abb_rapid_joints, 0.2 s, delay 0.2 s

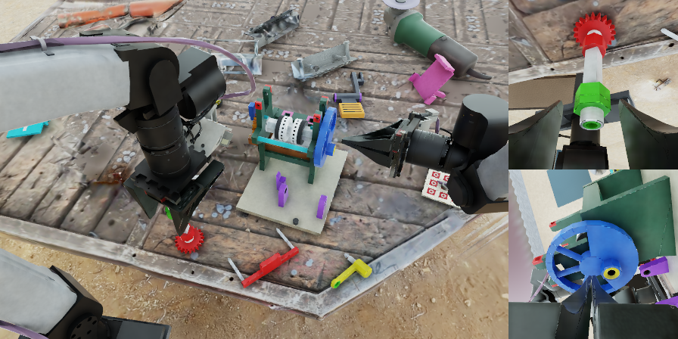R joints 11 118 39 68 -56 101, 350 -65 103, 38 92 -11, -37 4 -93, 0. L joints -28 83 61 -70 -1 -5, 171 207 102, -3 4 -100, -39 -92 -2, 56. Camera -82 1 558, 61 15 -78, 15 -99 -8
T_ROB_R: MoveAbsJ [11.3,117.9,39.0,67.6,-55.6,101.0], vmax, fine, tool0;
T_ROB_R: g_MoveTo 0.0;
T_ROB_L: MoveAbsJ [-28.3,83.4,60.9,-69.6,-1.0,-5.4], vmax, fine, tool0;
T_ROB_L: g_MoveTo 55.8;

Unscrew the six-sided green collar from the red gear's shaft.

T_ROB_L: MoveAbsJ [-29.7,83.7,63.2,-69.4,-0.5,0.6], vmax, fine, tool0;
T_ROB_L: g_MoveTo 55.9;
